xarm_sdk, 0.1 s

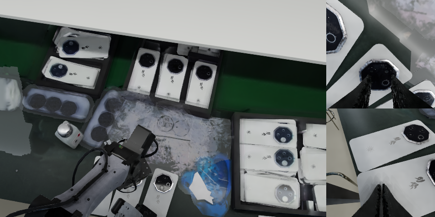R 134 126 15, 35 71 -61, 90 -43 1, 6. L 242 113 23, 3 -1 -100, 60 -80 2, 29. Camera 102 3 951, 36 5 -93, 15 -99 0
right.set_servo_cartesian([134.4, 126.2, 14.6, 179.2, -52.5, 65.0])
right.set_gripper_position(51)
left.set_servo_cartesian([241.7, 112.8, 22.6, 178.7, -0.9, 37.1])
left.set_gripper_position(263)

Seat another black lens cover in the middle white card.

right.set_servo_cartesian([133.1, 125.7, 12.8, 179.5, -51.2, 65.2])
right.set_gripper_position(46)
left.set_servo_cartesian([239.0, 114.0, 15.0, 179.6, -0.3, 37.1])
left.set_gripper_position(253)
